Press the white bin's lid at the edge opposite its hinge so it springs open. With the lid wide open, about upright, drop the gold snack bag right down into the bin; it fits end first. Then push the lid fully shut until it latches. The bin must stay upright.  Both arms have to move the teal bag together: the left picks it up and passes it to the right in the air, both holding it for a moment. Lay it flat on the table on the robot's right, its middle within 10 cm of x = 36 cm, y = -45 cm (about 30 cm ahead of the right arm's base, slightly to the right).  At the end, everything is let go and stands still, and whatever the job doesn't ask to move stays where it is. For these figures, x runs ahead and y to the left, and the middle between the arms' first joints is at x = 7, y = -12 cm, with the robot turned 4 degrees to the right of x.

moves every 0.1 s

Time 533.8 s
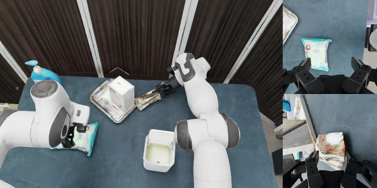C560 R527774407424560476558580514046e563682316 L439707323500600497495497400085e435620207

R512502511498500520460
R506501510499499515460
R500498509500499511469
R502489507500499508478
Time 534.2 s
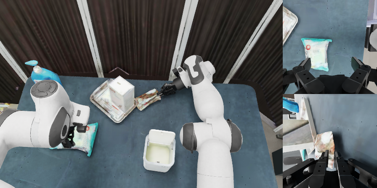C560 R531775408418551475550586512012e570692317 L439707323500600497495497400085e435620207

R508480504500499506488
R520468500501499505494
R530459496501500504495
R534446490500502503500
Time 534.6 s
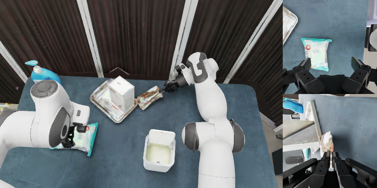C560 R534768410417550476548587513004e572689316 L439707323500600497495497400085e435620207

R533434481500503504500
R525429475500503504500
R517430470500503504496
R510443471500502504496
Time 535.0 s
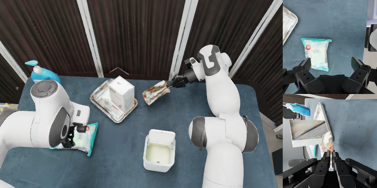C560 R542750407416550480549587510004e574671313 L439707323500600497495497400085e435620207

R506457473500501504496
R503475479501500504496
R502488485501499503496
R502496490501499503496
